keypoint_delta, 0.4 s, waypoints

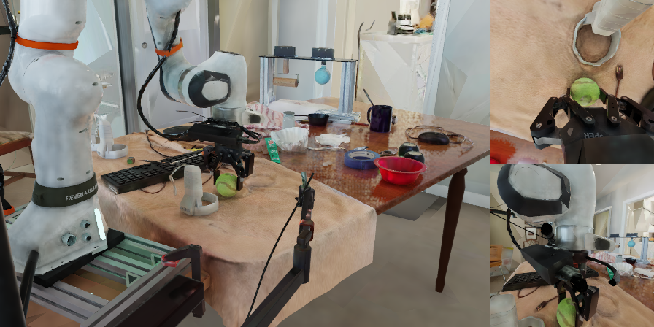R -45 457 1103, -2 100 0, -88 -1 47, 64. Camera 492, 0 34 94, 100 0 0

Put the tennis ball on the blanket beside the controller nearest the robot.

R513500505469498519540500480
